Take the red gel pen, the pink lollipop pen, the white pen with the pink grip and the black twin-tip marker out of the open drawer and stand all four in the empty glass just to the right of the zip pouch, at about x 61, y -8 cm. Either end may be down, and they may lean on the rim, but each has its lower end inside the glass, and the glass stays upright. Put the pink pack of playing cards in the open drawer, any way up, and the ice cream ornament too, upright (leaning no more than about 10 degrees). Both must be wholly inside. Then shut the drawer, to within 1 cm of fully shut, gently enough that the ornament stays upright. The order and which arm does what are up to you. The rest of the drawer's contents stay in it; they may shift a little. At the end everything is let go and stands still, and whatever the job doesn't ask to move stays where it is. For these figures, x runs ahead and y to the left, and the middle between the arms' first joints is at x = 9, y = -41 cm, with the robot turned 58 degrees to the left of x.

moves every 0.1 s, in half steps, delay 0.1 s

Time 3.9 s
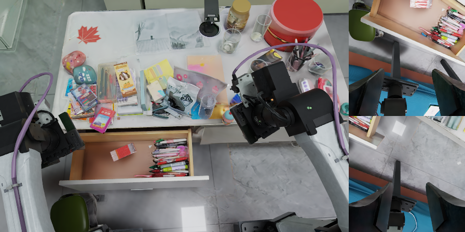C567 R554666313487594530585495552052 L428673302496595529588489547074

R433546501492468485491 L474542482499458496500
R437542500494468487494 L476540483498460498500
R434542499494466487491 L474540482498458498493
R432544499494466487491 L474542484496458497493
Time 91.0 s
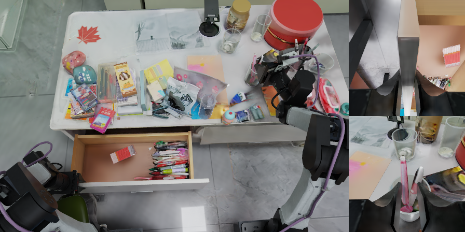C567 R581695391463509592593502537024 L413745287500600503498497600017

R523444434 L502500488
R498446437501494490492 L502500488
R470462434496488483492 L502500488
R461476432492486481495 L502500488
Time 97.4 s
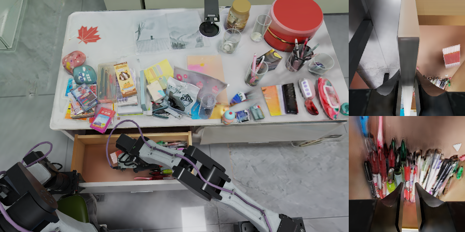C567 R482763311497600499486501599017 L413745287500600503498497600017

R519514490500494488500 L502500488
R519510490500494488500 L502500488
R519506492500494488500 L502500488
R521506491498494488500 L502500488
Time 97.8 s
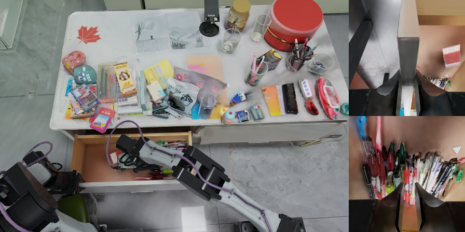C567 R482764311497600499486501599017 L413745287500600503498497600017

R521506491498494488500 L502500488
R519506490498494488500 L502500488
R517502490497496490500 L502500488
R515498492497498492500 L502500488
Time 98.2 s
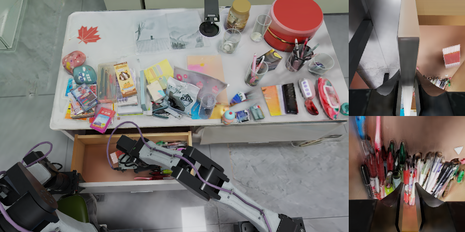C567 R483766311499600499485500599017 L413745287500600503498497600017

R513496494497498494500 L502500488
R508496497 L502500488
R504498499 L502500488
L502500488
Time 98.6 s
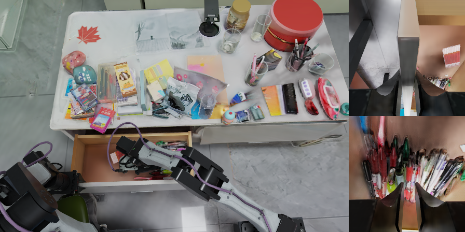C567 R484765310502600498483502599017 L413745287500600503498497600017

L502500488
L502500488
L502500488
R498514500500502500500 L502500488
R496526501500504500500 L502500488
R498526502 L502500488
R498528500 L502500488
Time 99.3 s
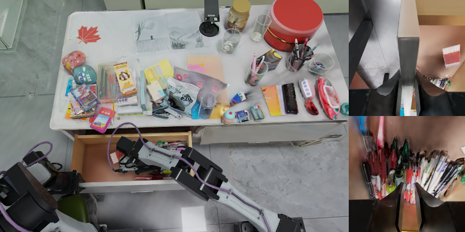C567 R484767310503600498483503599017 L413745287500600503498497600017

R496524501502506502500 L502500488
R492522503501506504500 L502500488
R489514505503506504500 L502500488
R489518505503506504500 L502500488
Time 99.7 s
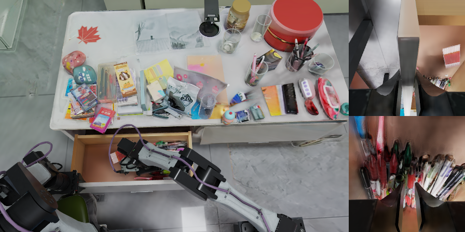C567 R485770310504600497483503599017 L413745287500600503498497600017

R492524503501506504500 L502500488
R492524501501506504500 L502500488
R492526499501506504500 L502500488
R492526499501504506500 L502500488
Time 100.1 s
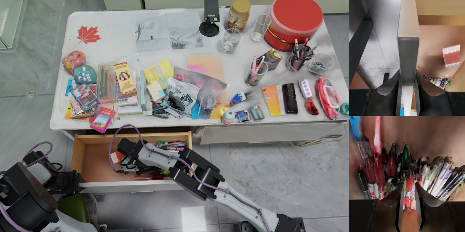C567 R485772310505600498484503599017 L413745287500600503498497600017

R490522499499504506500 L502500488
R490520499499504506500 L502500488
R490516499499504506500 L502500488
R490512497499504506500 L502500488
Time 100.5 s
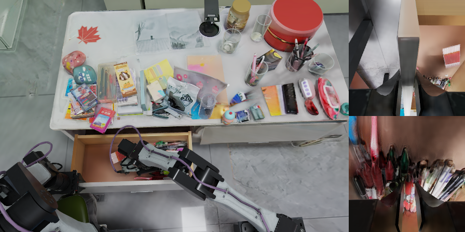C567 R485773310505600499484502599017 L413745287500600503498497600017

R490510497499504506500 L502500488
R490510497499504506500 L502500488
R490510497499504506500 L502500488
R492510497499504506500 L502500488
R492510497 L502500488
R495508495 L502500488
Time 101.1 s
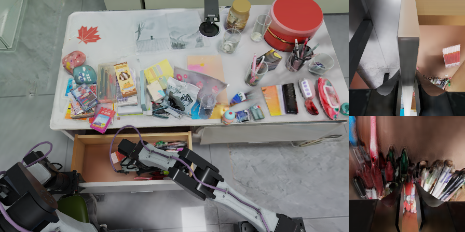C567 R485774310505600499485502599017 L413745287500600503498497600017

R497508496 L502500488
R497508496 L502500488
R497508496497502504483 L502500488
R497508496497502504483 L502500488
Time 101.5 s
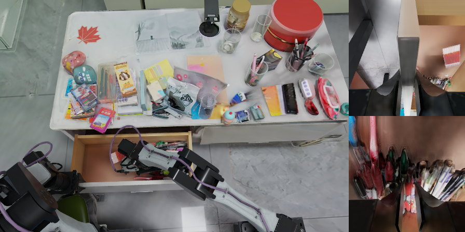C567 R485774310504600499485502599014 L413745287500600503498497600017

R496508497500500502490 L502500488
R496508497500500502490 L502500488
R496508497500500502490 L502500488
R498508498 L502500488
R498508498 L502500488
R498508498 L502500488
R498508498 L502500488
R498508498 L502500488
R498508498 L502500488
R498508498 L502500488
R498508498 L502500488
R498508498 L502500488
R498508498 L502500488
R498508498 L502500488
R498508498 L502500488
R498508498 L502500488
R498500500 L502500488
R500492500 L502500488
R500478500 L502500488
R500464500 L502500488
R498442500 L502500488
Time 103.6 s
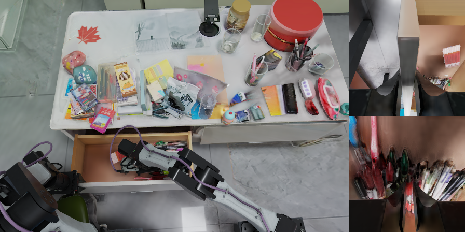C567 R485774310504600499486502599010 L413745287500600503498497600017

R494422499 L502500488
R488386500 L502500488
R484350500 L502500488
R486354500 L502500488
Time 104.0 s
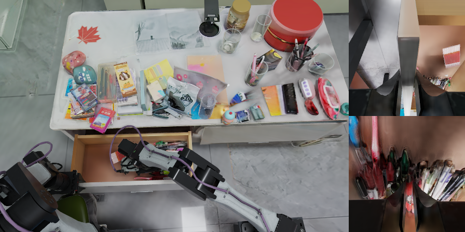C567 R484772310503600498486502599010 L413745287500600503498497600017

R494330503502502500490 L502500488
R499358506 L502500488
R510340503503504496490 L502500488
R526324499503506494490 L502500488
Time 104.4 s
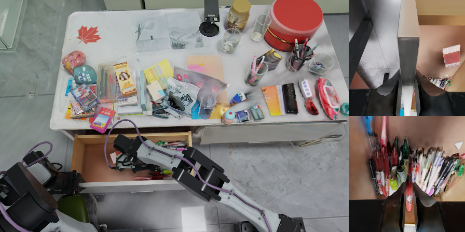C567 R482760310499600498488502599010 L413745287500600503498497600017

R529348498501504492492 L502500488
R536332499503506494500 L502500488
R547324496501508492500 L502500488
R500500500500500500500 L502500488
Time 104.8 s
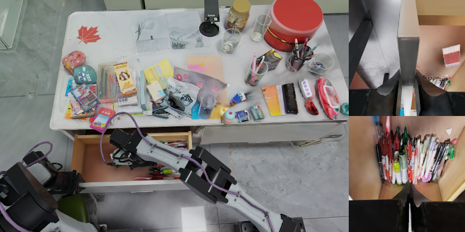C567 R482745309498600498490502599000 L413745287500600503498497600017

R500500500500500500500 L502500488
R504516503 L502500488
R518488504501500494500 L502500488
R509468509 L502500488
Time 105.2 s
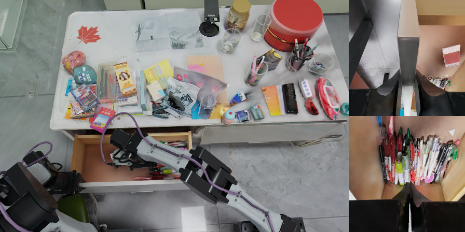C567 R481747308497600496491503600000 L413745287500600503498497600017

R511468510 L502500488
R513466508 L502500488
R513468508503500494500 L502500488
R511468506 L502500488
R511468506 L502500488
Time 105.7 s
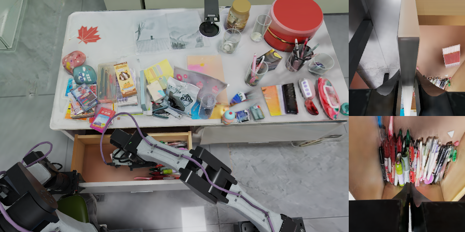C567 R481747308496600496491503600000 L413745287500600503498497600017

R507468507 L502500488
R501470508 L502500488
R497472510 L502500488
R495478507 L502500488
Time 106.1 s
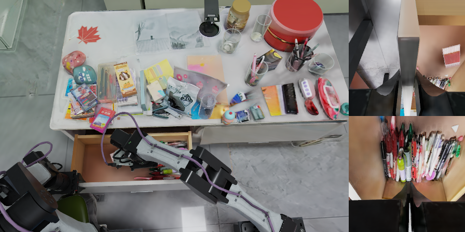C567 R483746308499600495491505600000 L413745287500600503498497600017

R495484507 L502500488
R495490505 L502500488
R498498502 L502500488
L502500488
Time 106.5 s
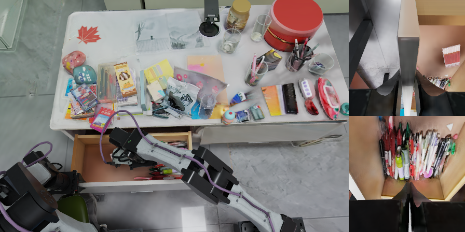C567 R482743309498600497491503600000 L413745287500600503498497600017

L502500488
R499530504502496500514 L502500488
R497556506504492499509 L502500488
R497558506504492499506 L502500488
R499576504503492496505 L502500488
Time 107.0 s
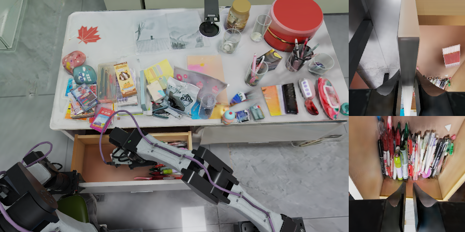C567 R481743310498600498490501599010 L413745287500600503498497600017

R504592503501492494508 L502500488
R508604501501492492506 L502500488
R508602499499494492500 L502500488
R506592499499496494500 L502500488
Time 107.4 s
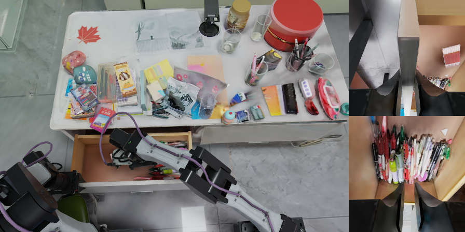C567 R481748311499600500486500599016 L413745287500600503498497600017

R504582499 L502500488
R500576498 L502500488
R500574498 L502500488
R502576498 L502500488
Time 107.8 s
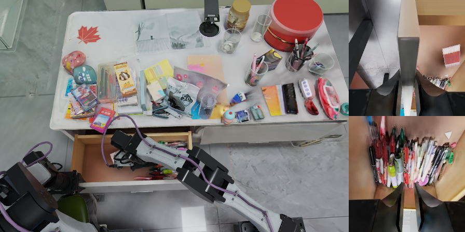C567 R482752311500600500486500599016 L413745287500600503498497600017

R503576496 L502500488
R503576496 L502500488
R504570497 L502500488
R504564497 L502500488
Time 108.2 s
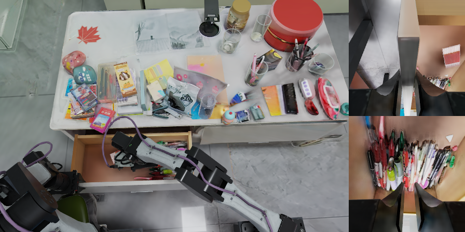C567 R482755311500600500485500599016 L413745287500600503498497600017

R504558497 L502500488
R505558495 L502500488
R507558495 L502500488
R507552495 L502500488
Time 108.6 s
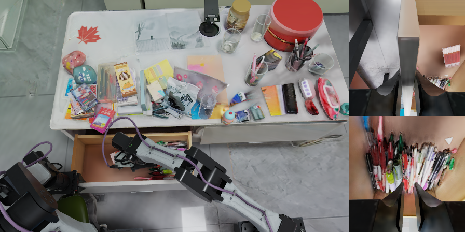C567 R481756311499600501485499599016 L413745287500600503498497600017

R507534495 L502500488
R500514498 L502500488
R496498501 L502500488
R496496501 L502500488
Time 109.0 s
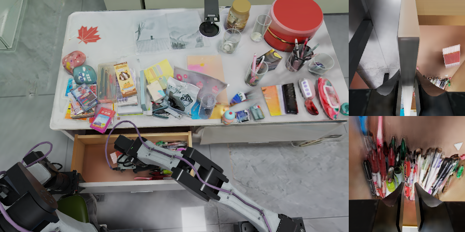C567 R483763311501600499485501599016 L413745287500600503498497600017

L502500488
R498496500 L502500488
L502500488
L502500488
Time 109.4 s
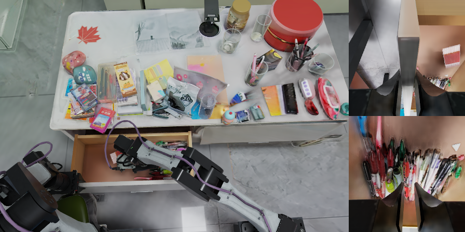C567 R482763311500600500485500599016 L413745287500600503498497600017

L502500488
R503498496 L502500488
R503498496 L502500488
R503498496 L502500488
R505504495 L502500488
R507516491497500496500 L502500488
R508522489497500496500 L502500488
R508520489497500496500 L502500488
R510518489497500496500 L502500488
R507514491 L502500488
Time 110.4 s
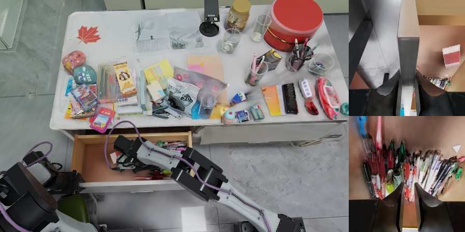C567 R482764311501600500485500599016 L413745287500600503498497600017

R507512493 L502500488
R507512493 L502500488
R507512493 L502500488
R507512493 L502500488
R505508495 L502500488
R503502496 L502500488
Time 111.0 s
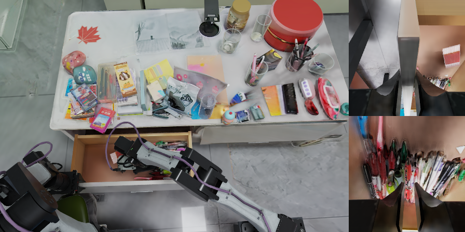C567 R483765310502600499485501599016 L413745287500600503498497600017

L502500488
L502500488
L502500488
L502500488
L502500488
R503508494512500498500 L502500488
R503518492527498495500 L502500488
R503528492537498495500 L502500488
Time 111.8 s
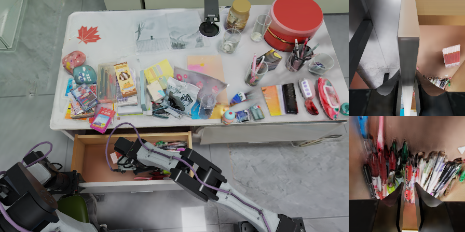C567 R484767309504600500484500599016 L413745287500600503498497600017

R494522501542498500500 L502500488
R481510522535502509500 L502500488
R483514518523498509500 L502500488
R484518514515496506500 L502500488
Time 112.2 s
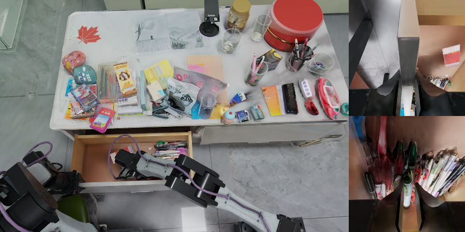C567 R486770307509599512484489598017 L413745287500600503498497600017

R486522514513496506500 L502500488
R488528515511496506500 L502500488
R490530513509496505500 L502500488
R490536513509496505500 L502500488
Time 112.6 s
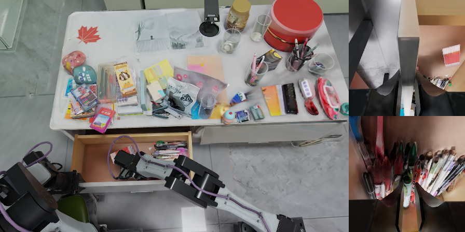C567 R485770308508599515485486598017 L413745287500600503498497600017

R490542515509496505500 L502500488
R490542515509496507500 L502500488
R490542515509496507500 L502500488
R490542515509496507500 L502500488
R490540515509496507500 L502500488
R490540515509496507500 L502500488
R490540515509496507500 L502500488
R490540515509496507500 L502500488
R490540515509496507500 L502500488
R490540515509496507500 L502500488
R490540515509496507500 L502500488
R490540515509496507500 L502500488
R490540515509496507500 L502500488
R490540515509496507483 L502500488
R490540515509496507483 L502500488
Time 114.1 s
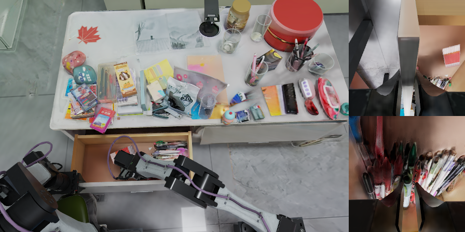C567 R485770308509598515485486598017 L413745287500600503498497600017

R490540517509492505490 L502500488
R490540517509492505490 L502500488
R490540517509492505491 L502500488
R490540517509492507491 L502500488
R490540517509492507491 L502500488
R490540517509492505491 L502500488
R490540517509492505491 L502500488
R490540517509492505491 L502500488
R490540517509492507491 L502500488
R490540517509492507491 L502500488
R490540517509492507491 L502500488
R490540517509492507491 L502500488
R490540517509492507491 L502500488
R490542517509492505491 L502500488
R490542517509492505491 L502500488
R490540517509492507491 L502500488
R500500500500500500491 L502500488
L502500488
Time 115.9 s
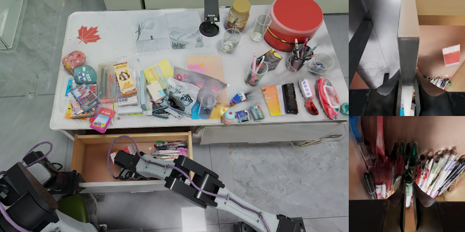C567 R485770308509598515486486598010 L413745287500600503498497600017

L502500488
R500508502 L502500488
R500506502 L502500488
R500506502 L502500488
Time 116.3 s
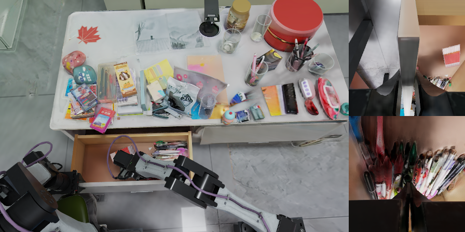C567 R485770308509598515486486598000 L413745287500600503498497600017

R500506502 L502500488
R500506502 L502500488
R502506500 L502500488
R502506500 L502500488
R502500502500500500514 L502500488
R501492506500500500505 L502500488
R495492507499498504507 L502500488
R489490505497496506500 L502500488
R483490506497494506505 L502500488
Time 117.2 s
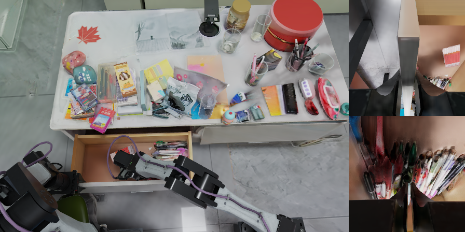C567 R485770308509598515485486598006 L413745287500600503498497600017

R477488505497494508509 L502500488
R471488506497494510508 L502500488
R467486506496494514505 L502500488
R469486504496496514500 L502500488
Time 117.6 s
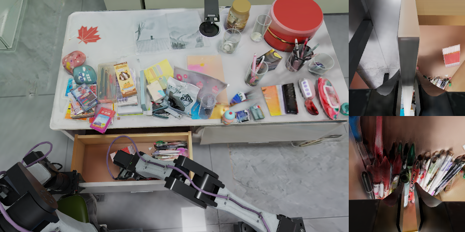C567 R485770308509598516483486597015 L413745287500600503498497600017

R469486504496496512500 L502500488
R469488502496498512500 L502500488
R469488502496498512500 L502500488
R471488502496498512500 L502500488
R471488504496498512500 L502500488
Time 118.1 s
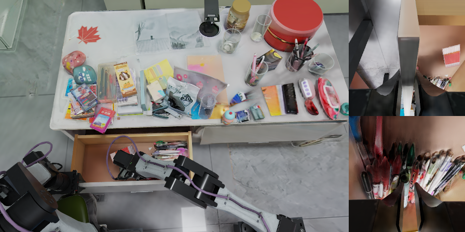C567 R485770309508598516482486597016 L413745287500600503498497600017

R471488502496498512500 L502500488
R473488503496500512500 L502500488
R483488504499500506500 L502500488
R499486506 L502500488
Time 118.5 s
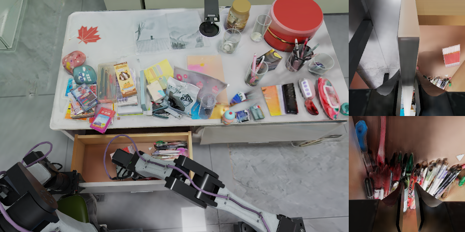C567 R480770308501599513481487597016 L413745287500600503498497600017

R507488507 L502500488
R512490504503502494500 L502500488
R512492504503502494500 L502500488
R510492501 L502500488
R510492501 L502500488
R510492501 L502500488
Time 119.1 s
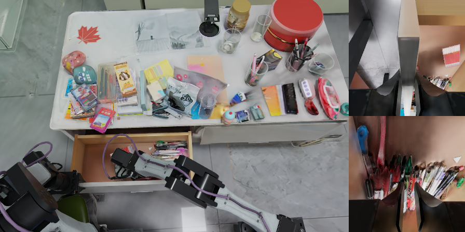C567 R479770308500599513481487597016 L413745287500600503498497600017

R508492503 L502500488
R504492503 L502500488
R502494502 L502500488
R498494502 L502500488
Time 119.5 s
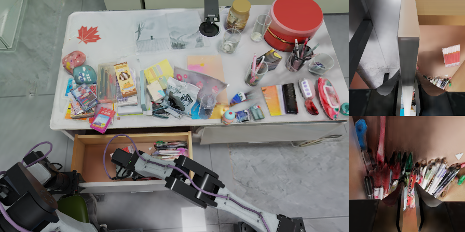C567 R481769308503599513481487597016 L413745287500600503498497600017

R496494501 L502500488
R496494501 L502500488
R496496501 L502500488
R496496501 L502500488
R496496501 L502500488
R496496501 L502500488
R496496501 L502500488
R496496501 L502500488
R497498506502502502500 L502500488
R496504512504508503500 L502500488
R498508514504512501500 L502500488
R498508512504510501500 L502500488
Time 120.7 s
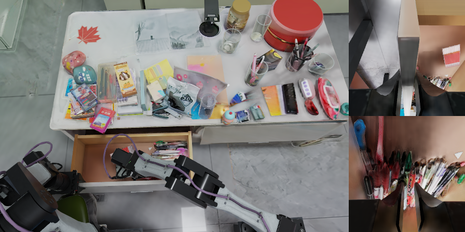C567 R480769309503599514482487598016 L413745287500600503498497600017

R509516505502506498500 L502500488
R522526499499504494500 L502500488
R525526497497502494500 L502500488
R523528497497502494500 L502500488
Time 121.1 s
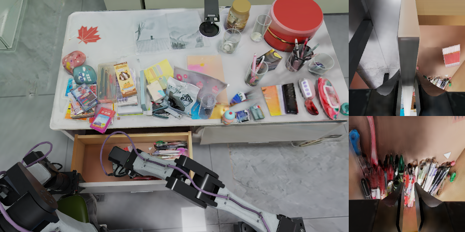C567 R477767311500599517486483598016 L413745287500600503498497600017

R523526497497502494500 L502500488
R523526497497502494500 L502500488
R521526495497502494500 L502500488
R519526492497500494500 L502500488
R517524490497500494500 L502500488
